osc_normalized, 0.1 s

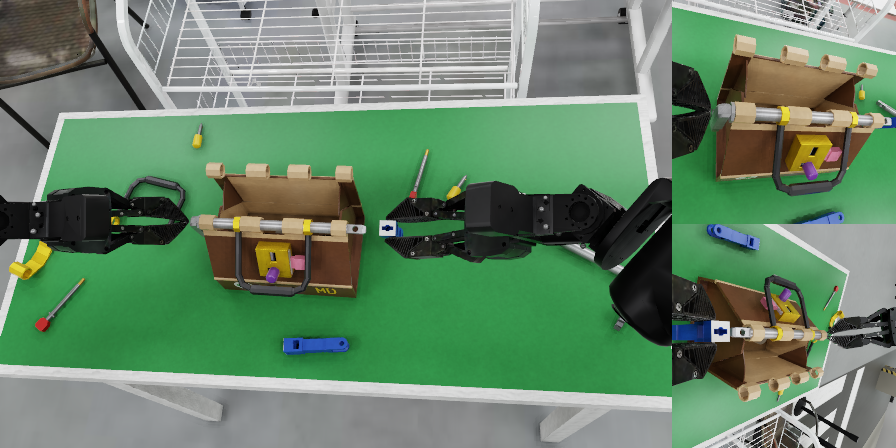R 471 -124 191, 14 86 -49, 96 1 29, 19. L 479 173 181, 36 -50 -79, -92 -3 -40, 0. Camera 157 -198 915, 40 19 -90, 10 -98 -16

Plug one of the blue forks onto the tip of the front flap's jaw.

[0.002, 0.018, -0.004, 0.008, 0.011, -0.006, 1.00, 0.000, 0.002, 0.005, 0.000, 0.000, 0.000, 1.00]
